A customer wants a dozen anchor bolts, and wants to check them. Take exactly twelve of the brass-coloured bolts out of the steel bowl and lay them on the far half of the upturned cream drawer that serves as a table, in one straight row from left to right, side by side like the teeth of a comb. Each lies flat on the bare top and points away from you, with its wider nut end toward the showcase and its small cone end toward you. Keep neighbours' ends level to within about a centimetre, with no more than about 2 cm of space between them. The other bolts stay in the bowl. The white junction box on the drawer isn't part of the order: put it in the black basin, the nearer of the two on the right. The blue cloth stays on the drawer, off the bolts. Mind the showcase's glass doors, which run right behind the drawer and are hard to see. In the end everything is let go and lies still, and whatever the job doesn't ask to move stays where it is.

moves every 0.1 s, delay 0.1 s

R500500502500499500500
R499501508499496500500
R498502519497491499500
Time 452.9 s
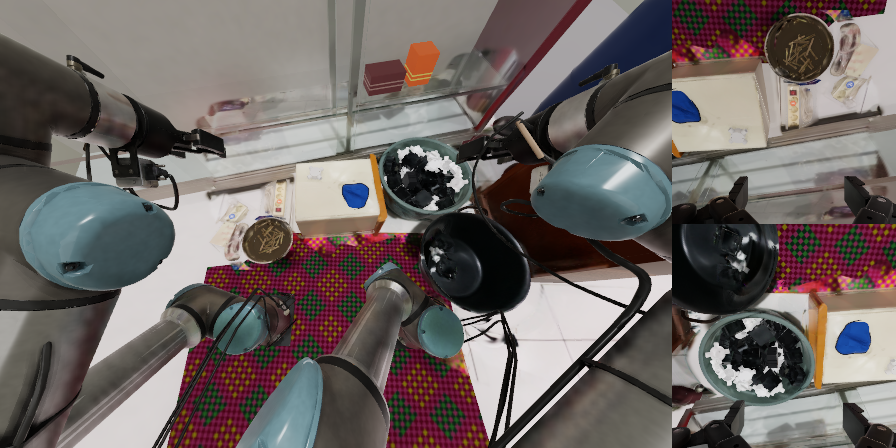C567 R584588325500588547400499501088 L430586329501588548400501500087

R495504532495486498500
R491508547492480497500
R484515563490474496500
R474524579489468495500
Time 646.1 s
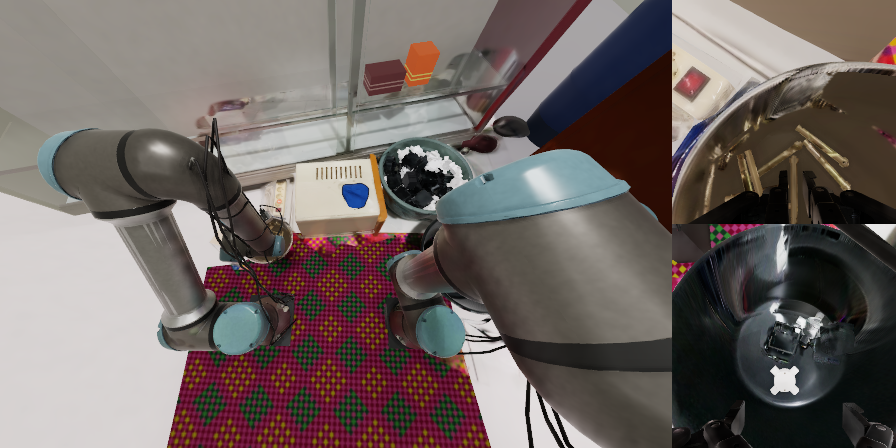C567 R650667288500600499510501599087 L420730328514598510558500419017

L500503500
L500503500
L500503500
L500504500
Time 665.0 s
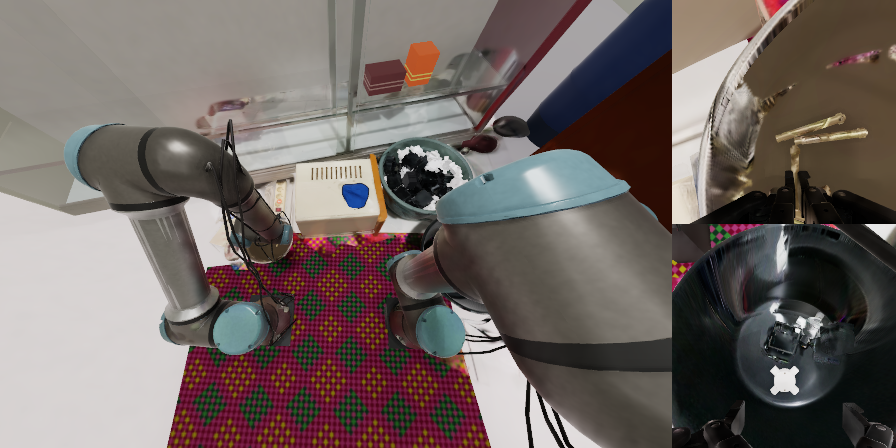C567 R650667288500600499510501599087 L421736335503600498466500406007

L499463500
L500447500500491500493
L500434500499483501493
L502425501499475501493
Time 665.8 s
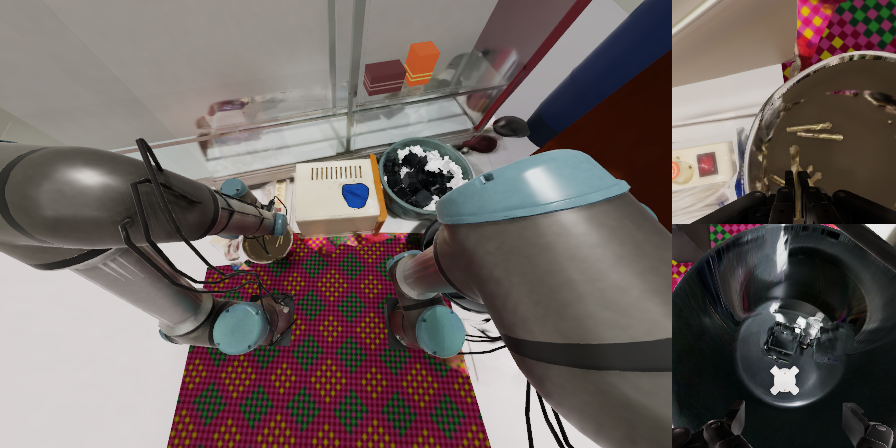C567 R650667288500600499510501599087 L422710335502600498490498401007

L511415505499466502493
L511415505499465502493
L511415505499465502493
L510423504499465501493
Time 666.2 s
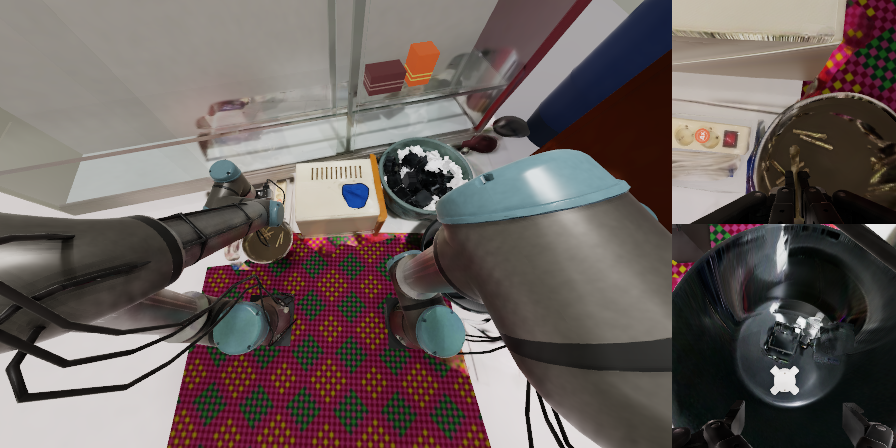C567 R650667288500600499510501599087 L424690337502600498518498402007

L509431504499465501493
L507447503499470501493
L505460502499474501493
L503474501499482501493
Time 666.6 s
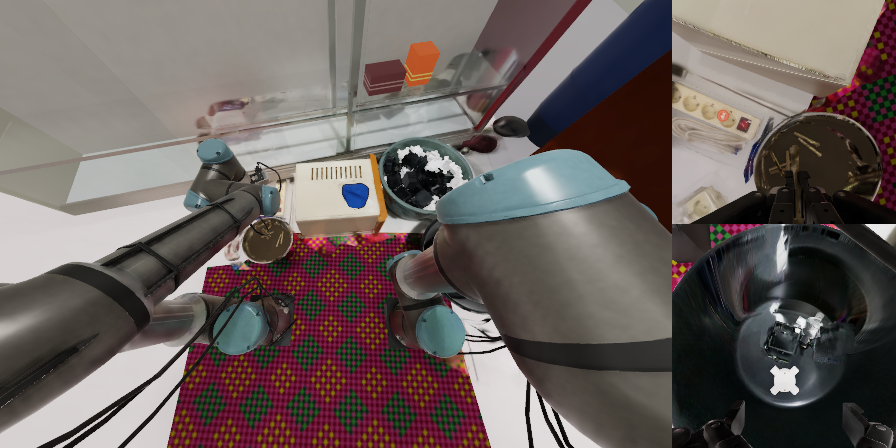C567 R650667288500600499510501599087 L427673338501600497545497411007

L502484500499489501493
L501491500500494500493
L500495500
L500497500
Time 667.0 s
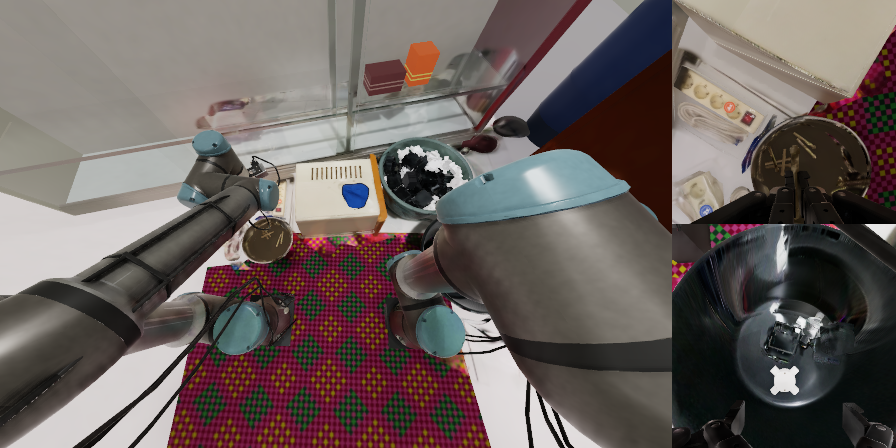C567 R650667288500600499510501599087 L427669338501600497555497417007

hold
hold
hold
L501500501500499500493
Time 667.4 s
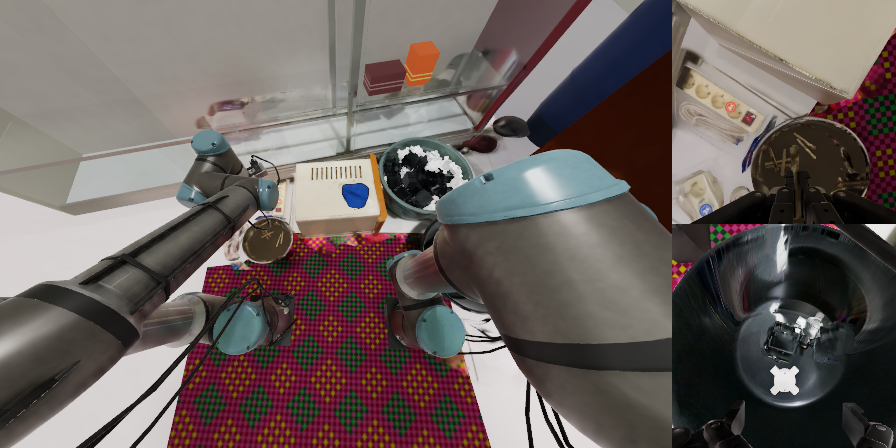C567 R650667288500600499510501599087 L427668338501600497556497417007

L504501508500496500493
L509501518500492500493
L516502530499486500493
L523504542499481500493
L531506552499476501493
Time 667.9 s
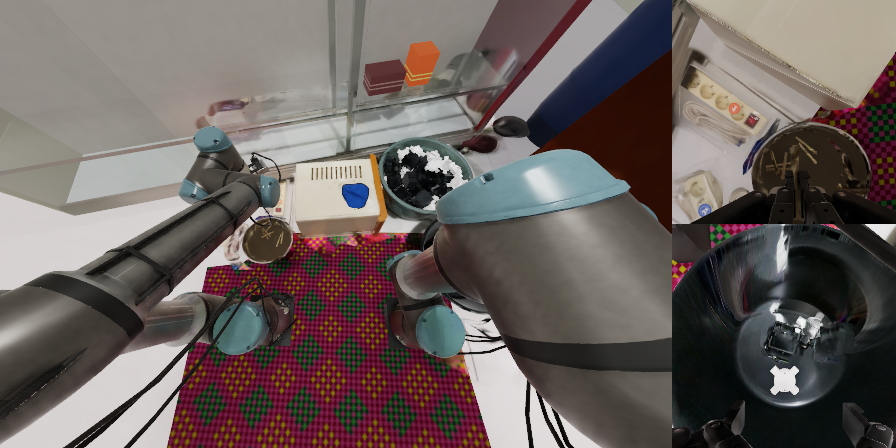C567 R650667288500600499510501599087 L429668342502600497561497421007

L537509561499471501493
L544512567500468501493
L549516572500465501493
L553520574500463500493
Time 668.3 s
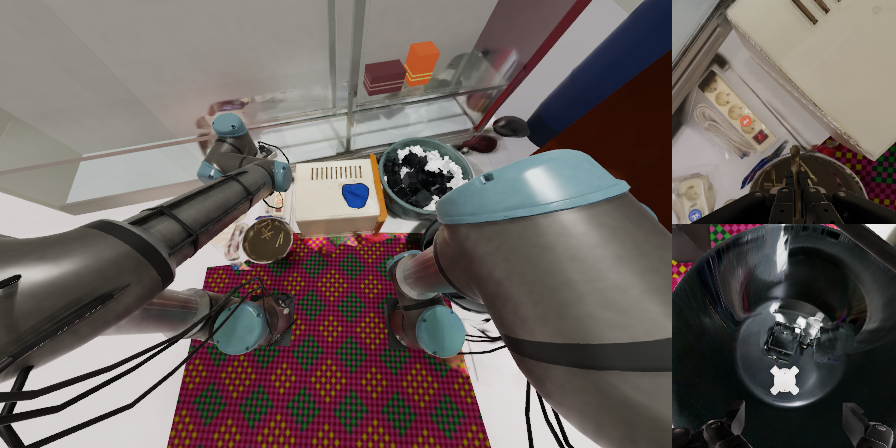C567 R650667288500600499510501599087 L437669356502600497577497437007

L556524574500462500493
L558528571499462500493
L559530567499464500493
L557531561499466500493
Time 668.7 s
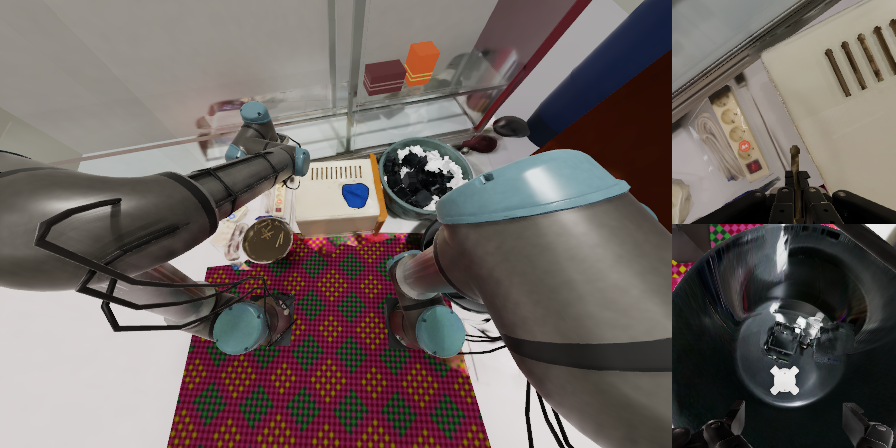C567 R650667288500600499510501599087 L450674373502600498593497464007

L553531554499469500493
L547529545499473500493
L539525536499478500493
L529520526499484501493
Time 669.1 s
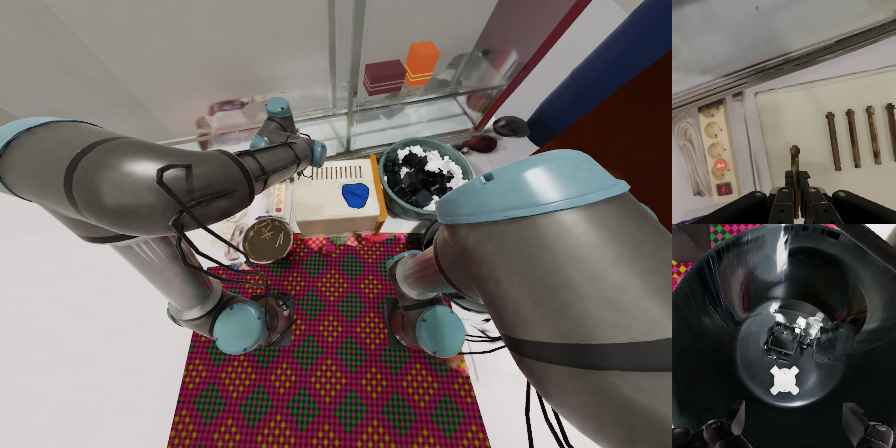C567 R650667288500600499510501599087 L463681387503600498599497490007

L520514516500490501493
L512509509500494501493
L506506504500497500493
L503504502
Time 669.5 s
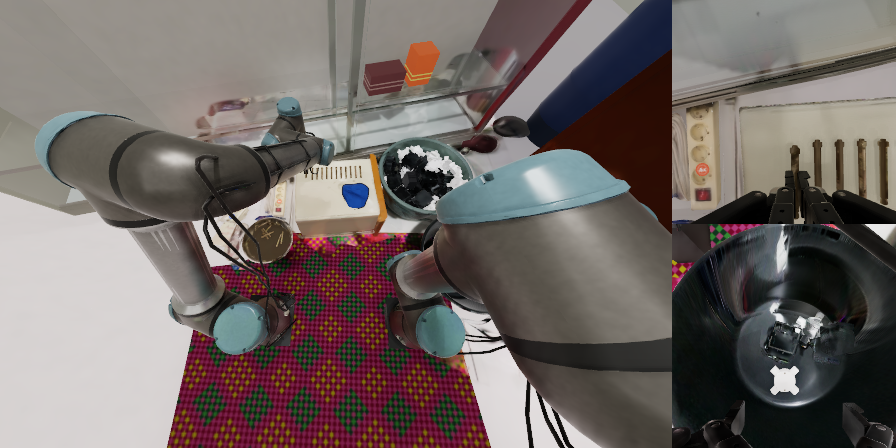C567 R650667288500600499510501599087 L468684392503600498600497501007

L502503501
L501502501
L501502500
hold
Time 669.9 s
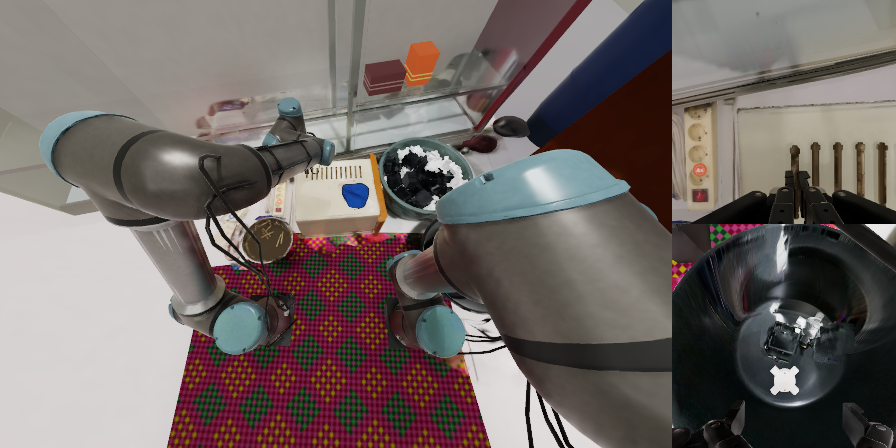C567 R650667288500600499510501599087 L469685392503600498600497502007

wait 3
L499502499
L499504499
L499505499
L499506499
L499506499
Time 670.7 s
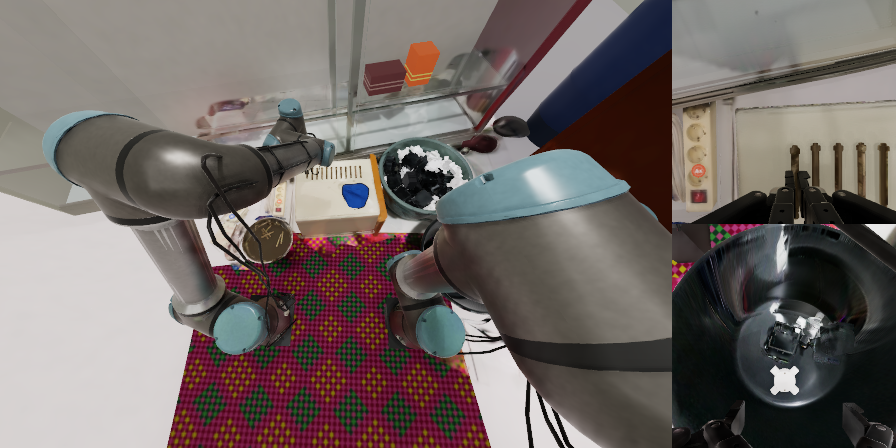C567 R650667288500600499510501599087 L469686392503600498600497502007

L499505500
L499504500
L500503500
L500502500500500501514
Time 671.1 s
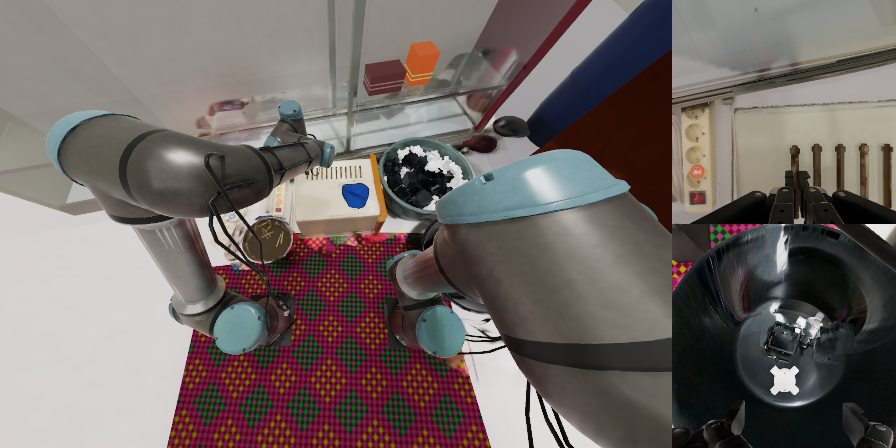C567 R650667288500600499510501599087 L469687392503600498600497502007

hold
hold
hold
L499497500
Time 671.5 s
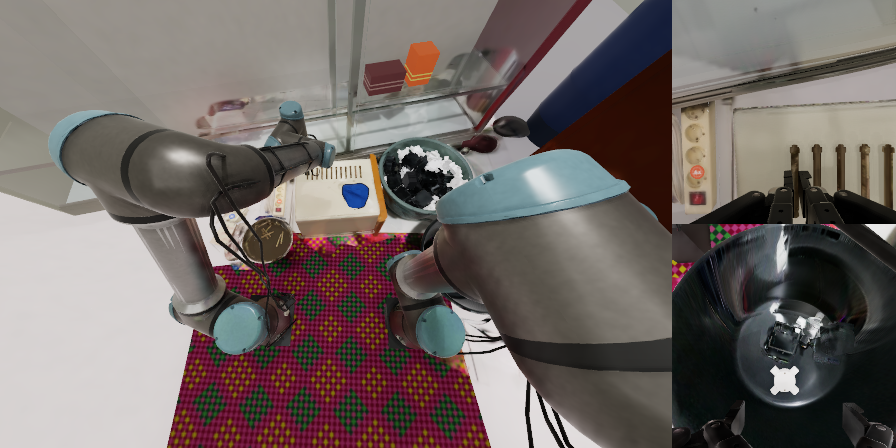C567 R650667288500600499510501599087 L469687392503600498600497501015

L499493500500500500489
L500482500501500501540
L501471500503500502540
L510454496503500502540
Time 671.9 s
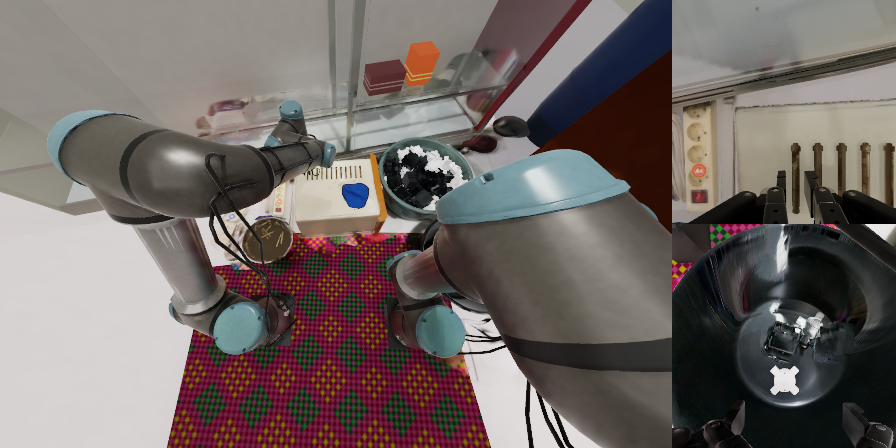C567 R650667288500600499510501599087 L469686391502600497600498501018

L518441492502500502540
L529433486501500501540
L537428482501500501540
L543426479501500500539
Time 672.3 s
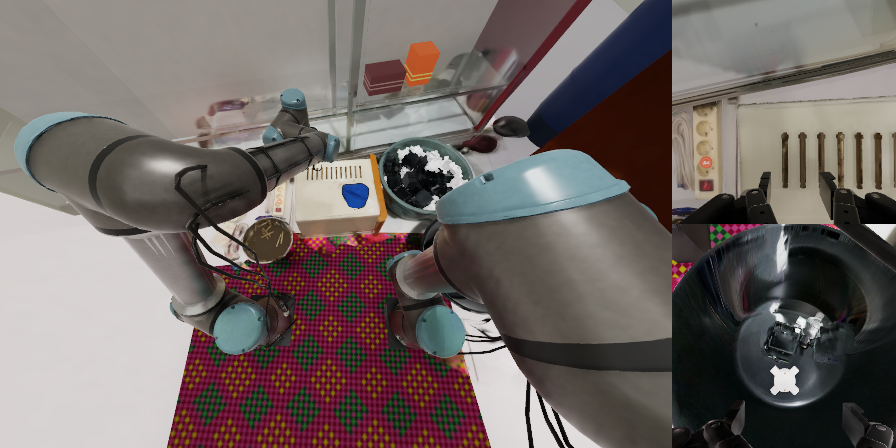C567 R650667288500600499510501599087 L473674390500600499600500501053

L546426477501500500529
L547426476500500500530
L536443481500500500522
L536443481500500500507
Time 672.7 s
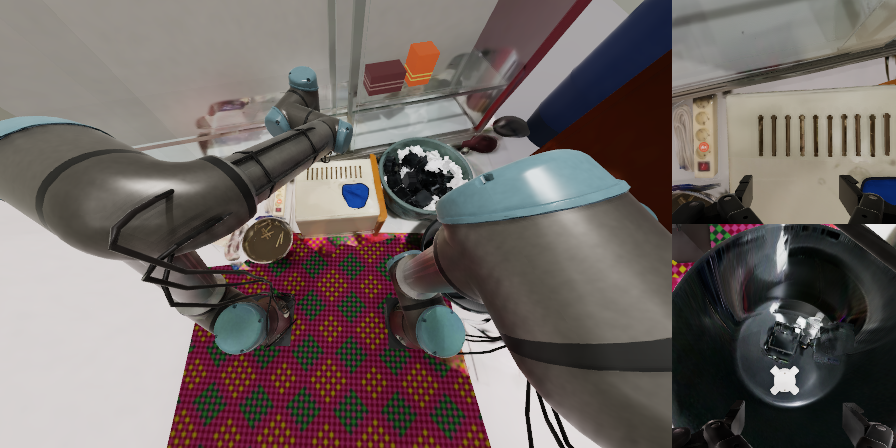C567 R650667288500600499510501599087 L483657384500600499600500501084

L537442480
L541436479
L540439480
L536444481
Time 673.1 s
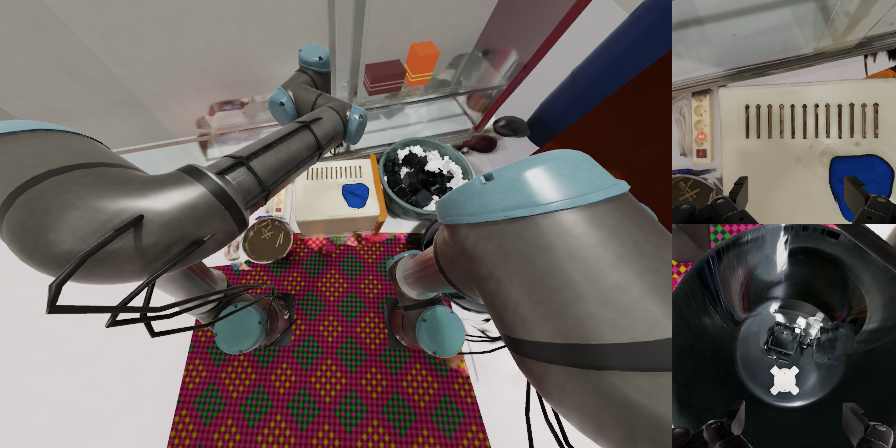C567 R650667288500600499510501599087 L492644380500600499600500501087

L528456485
L521466489
L513478493
L508486496
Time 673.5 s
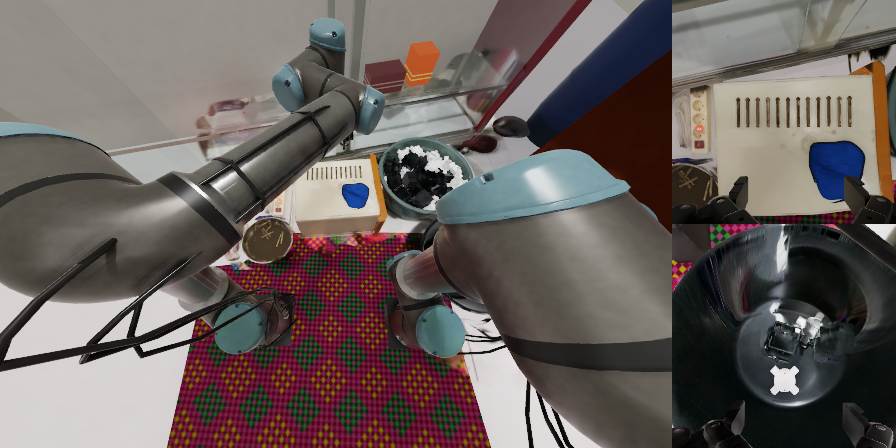C567 R650667288500600499510501599087 L499633376500600499600500501087

L504492498
L502495499
L501496500
L501497500
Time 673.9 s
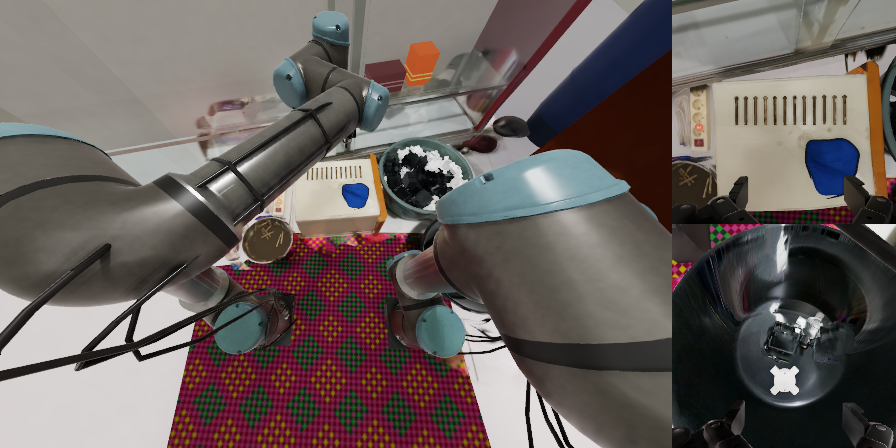C567 R650667288500600499510501599087 L501631375500600499600500501087

L500498500
hold
hold
hold
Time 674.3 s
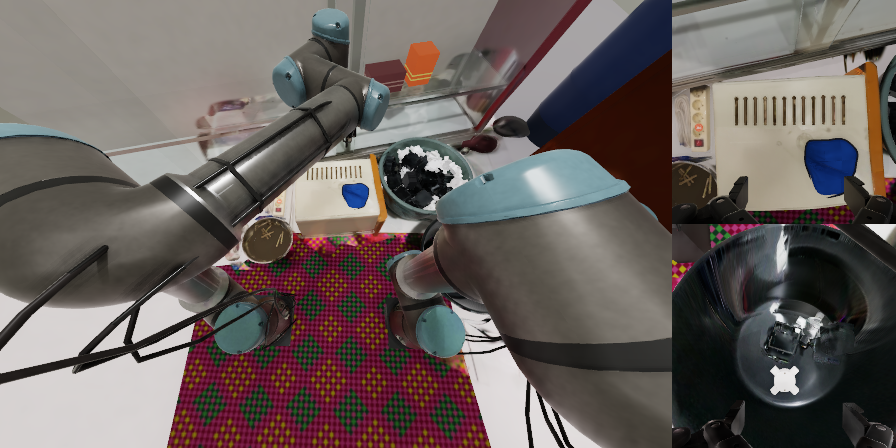C567 R650667288500600499510501599087 L501630375500600500600500501087

hold
hold
hold
hold
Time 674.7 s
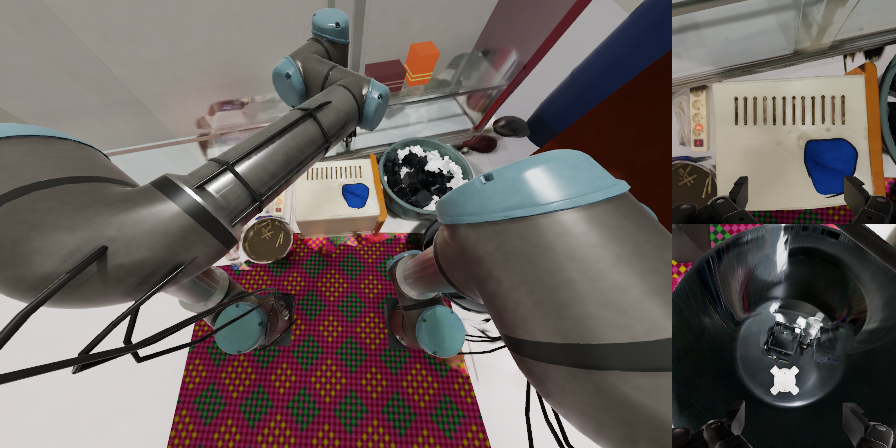C567 R650667288500600499510501599087 L501630375500600500600500502087

hold
hold
hold
hold
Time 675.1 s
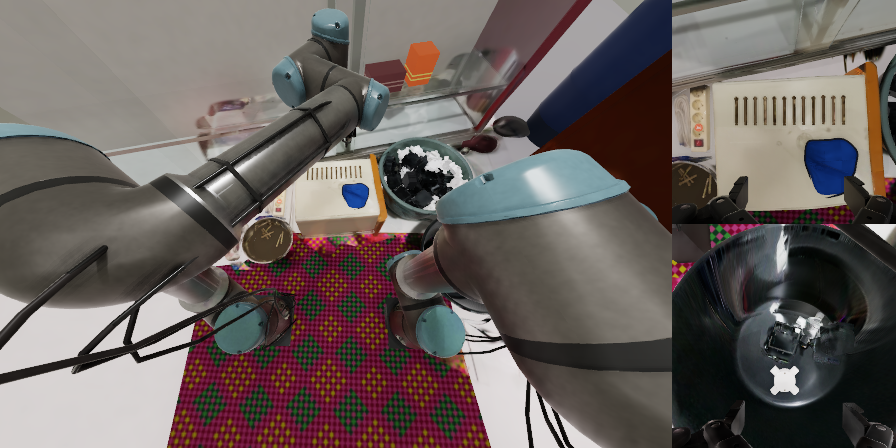C567 R650667288500600499510501599087 L501630375500600500600500501087

hold
hold
hold
hold
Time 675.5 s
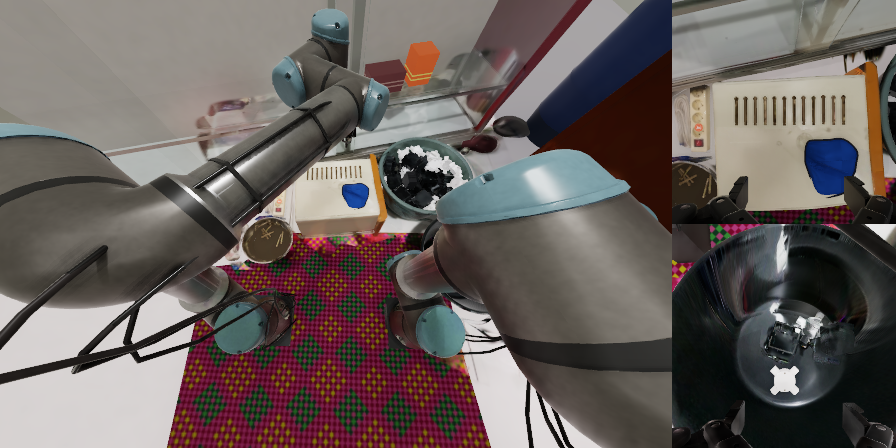C567 R650667288500600499510501599087 L501630375500600500600500501087

done
